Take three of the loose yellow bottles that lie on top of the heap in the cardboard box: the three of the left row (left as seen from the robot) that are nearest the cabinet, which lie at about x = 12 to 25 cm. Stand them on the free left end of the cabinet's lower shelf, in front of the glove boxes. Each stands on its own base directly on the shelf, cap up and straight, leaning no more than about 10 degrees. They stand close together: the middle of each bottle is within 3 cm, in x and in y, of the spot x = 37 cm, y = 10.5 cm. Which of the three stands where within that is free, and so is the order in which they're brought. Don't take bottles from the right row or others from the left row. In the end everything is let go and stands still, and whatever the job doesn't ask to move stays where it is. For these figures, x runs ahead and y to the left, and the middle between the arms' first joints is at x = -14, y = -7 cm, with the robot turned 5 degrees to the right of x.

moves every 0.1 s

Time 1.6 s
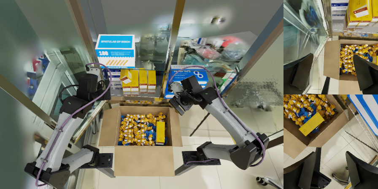C556 R555688355468586539564490576065 L448660363498556583600502502087

R463513501509479498495
R462515501509480498500
R461519502508480497495
R460521502507480497500
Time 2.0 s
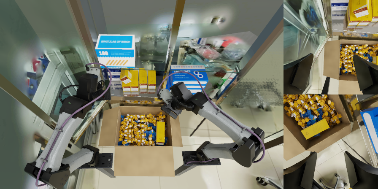C556 R543694352462585535546484588059 L448660363498556583600502502087

R460520503507481497494
R460519503507481498500
R459519503507482498495
R458520504507482498500
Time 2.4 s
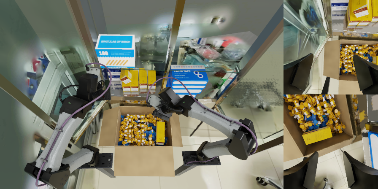C556 R531702351458585530527480594053 L448660363498556583600502502087

R458520504507482498495
R458520504506482498500
R459520504506482499495
R457518504506482499500
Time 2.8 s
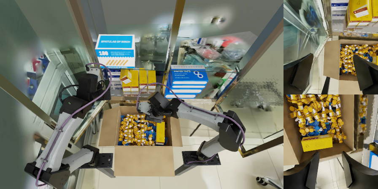C556 R520711351457587525510477597048 L448660363498556583600502502087

R454515505507482500495
R452513505507482501500
R449509507507482502495
R448508508506482503500
